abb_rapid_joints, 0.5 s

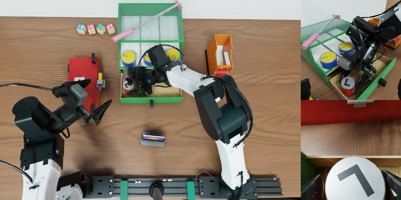R joints 30 133 88 -16 -50 -54, 377 109 47, -10 81 -57, 99 12 -1, 61. L joints 15 50 25 2 58 21, 280 183 236, 70 -68 -21, -70 -72 0, 94. Camera 72 39 785, 32 -2 -95, 0 -100 3
T_ROB_R: MoveAbsJ [30.2,132.9,88.3,-15.9,-50.2,-53.7], vmax, fine, tool0;
T_ROB_R: g_MoveTo 61.3;
T_ROB_L: MoveAbsJ [14.5,49.9,25.2,2.1,58.1,20.6], vmax, fine, tool0;
T_ROB_L: g_MoveTo 93.6;

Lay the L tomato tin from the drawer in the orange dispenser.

T_ROB_R: MoveAbsJ [30.2,132.7,88.4,-15.4,-49.8,-53.7], vmax, fine, tool0;
T_ROB_R: g_MoveTo 21.0;
T_ROB_L: g_MoveTo 93.5;
